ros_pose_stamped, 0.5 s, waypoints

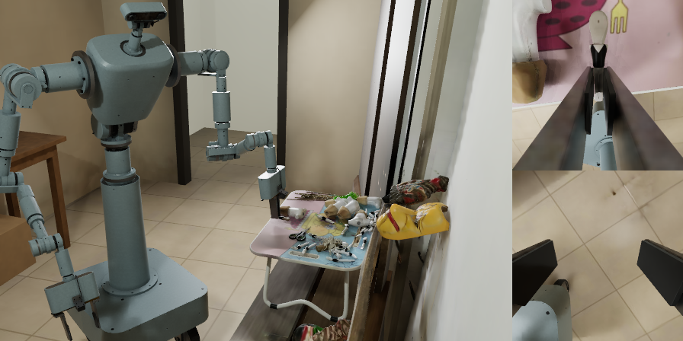R 443 -396 -203, 35 1 -94, -1 -100 -2, 88. L 570 342 35, 10 5 -99, 36 -93 -1, 9. Base. Camera 1851 -857 855, -71 61 -34, 65 76 0
right_pose: {position: {x: 0.4434, y: -0.3961, z: -0.2032}, orientation: {x: -0.984, y: 0.009, z: -0.176, w: 0.009}}
right_gripper: {position: 0.0876}
left_pose: {position: {x: 0.5704, y: 0.3425, z: 0.0349}, orientation: {x: -0.982, y: -0.182, z: -0.051, w: 0.013}}
left_gripper: {position: 0.0087}
base: {forward: 0.0000, left: 0.0000, turn_left: 0.000}

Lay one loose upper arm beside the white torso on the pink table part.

right_pose: {position: {x: 0.4429, y: -0.3966, z: -0.2036}, orientation: {x: -0.984, y: 0.009, z: -0.175, w: 0.009}}
left_pose: {position: {x: 0.5712, y: 0.3405, z: 0.0172}, orientation: {x: -0.982, y: -0.183, z: -0.049, w: 0.016}}
left_gripper: {position: 0.0307}
base: {forward: -0.0003, left: -0.0002, turn_left: -0.001}
